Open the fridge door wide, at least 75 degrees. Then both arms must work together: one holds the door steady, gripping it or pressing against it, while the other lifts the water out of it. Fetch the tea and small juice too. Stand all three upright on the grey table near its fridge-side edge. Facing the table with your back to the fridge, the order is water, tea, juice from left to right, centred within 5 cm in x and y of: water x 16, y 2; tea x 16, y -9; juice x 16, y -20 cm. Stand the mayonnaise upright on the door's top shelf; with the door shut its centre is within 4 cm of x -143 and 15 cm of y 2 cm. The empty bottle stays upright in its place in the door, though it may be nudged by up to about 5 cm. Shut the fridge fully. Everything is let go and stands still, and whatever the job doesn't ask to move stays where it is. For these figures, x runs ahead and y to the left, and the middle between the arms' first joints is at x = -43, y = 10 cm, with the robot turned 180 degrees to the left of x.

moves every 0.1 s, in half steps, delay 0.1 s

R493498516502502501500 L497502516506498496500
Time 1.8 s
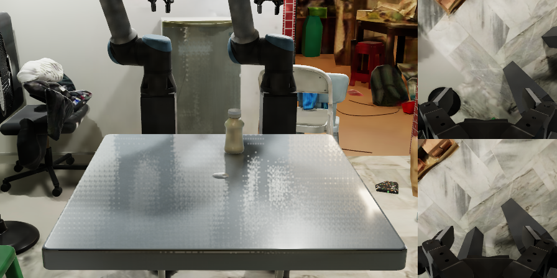C518 R567565901498600500577501436085 L444562900498600501575502434085

R486498535504506502500 L494502532513494491500
R474496567507512503500 L489506563527490484500
R466496588508514506500 L485510581533486480500
R452494619512518508500 L479514609546484472500
R445494635514522508500 L475514623550480468500
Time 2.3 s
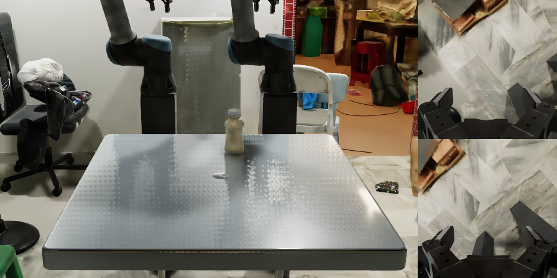C518 R562564913496600505572506431085 L442562913508598519580505440085

R439494648516524507500 L473514635558478465500
R439494648516524509500 L472516637558478465500
R440494651516524509500 L473518635556478464500
R440494651516526509500 L473518631553480465500
R440494651516526507500 L478514611546482471500
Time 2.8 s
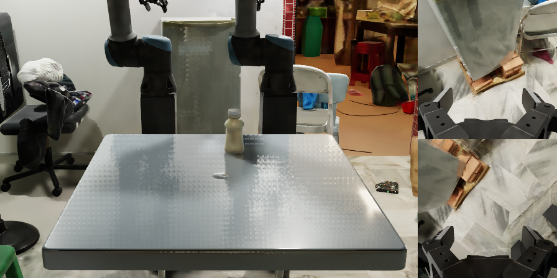C518 R549562947491598519557520421085 L436564944526574563590505457085

R438494650516524509500 L479514594539484476500
R438494650516524509500 L484512563525488483500
R438496650516524509500 L488512545517492486500
R438496650516524507500 L495508520508498493500
R440496651516524509500 L498508508
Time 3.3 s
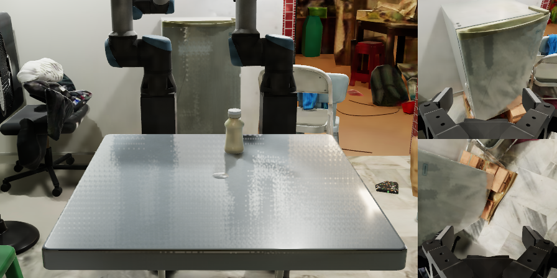C518 R536560981490594534539535415085 L433565961528550582594501467085

R440496651516524509500 L499506497
R440496651516526509500 L499504497
R441498647516524507500 L499504497
R443498643514524508500 L499504497
R450500622512520508500
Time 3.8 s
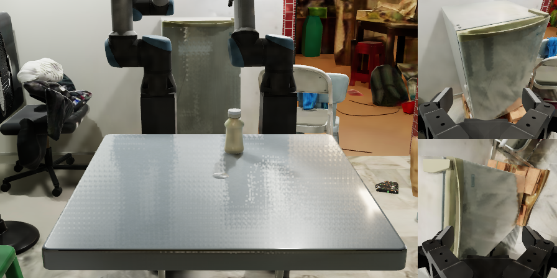C518 R523557999492588548520548415085 L433565962529550582594500467085

R457500603510518507500
R470504570507512503500
R477504551504508502500
R487506523
R493508510
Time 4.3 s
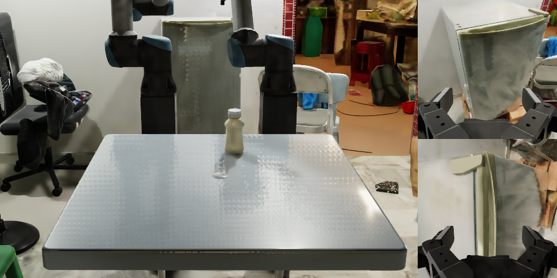C518 R515556999494584555509555417085 L433566962529550582594500467085

R498510499
R498508499
R498506499
R498504499
R500504500
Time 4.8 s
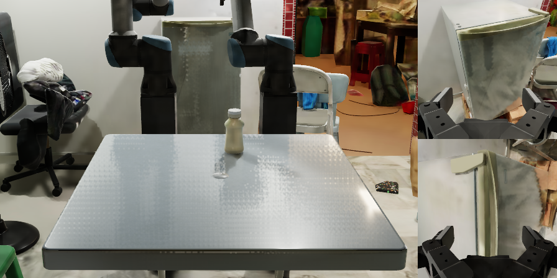C518 R515556999494584554508555417085 L433566962529550582594500467085

hold
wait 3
R487512505500500500471
R473522512500500500471
R443542524500500500473
R425554534497500501488
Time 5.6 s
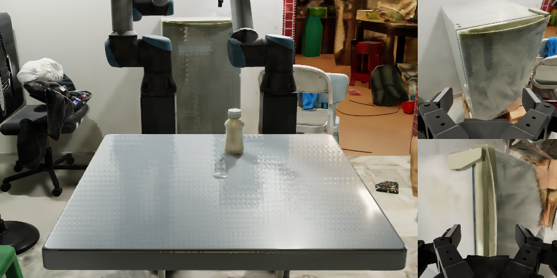C518 R512560999494584554508554416062 L433566962529550582594500467085

R400574545
R389582550496500500500
R401588553
R420586554
R455576545
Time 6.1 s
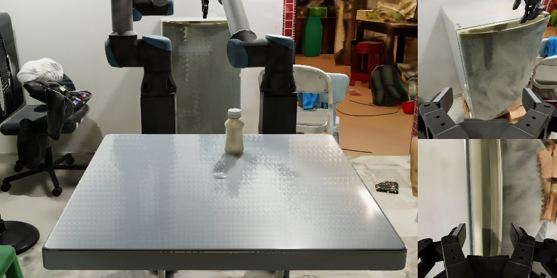C518 R491577999494586552508552415056 L433566962529550582594500467085

R474562538
R492542527
R495528520
R499514502
R501508487500498500500
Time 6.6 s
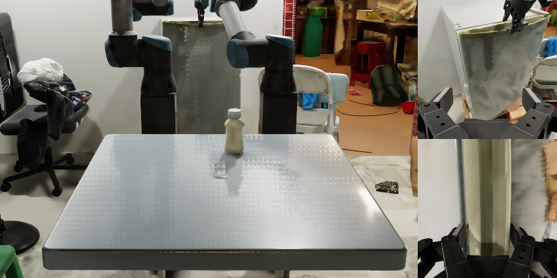C518 R486590999494586551508552415056 L433566962529550582594500467085

R503502475500492500500
R504496471500486500500
R507494466497482501500
R509494462496480500500
R511494461490480498500
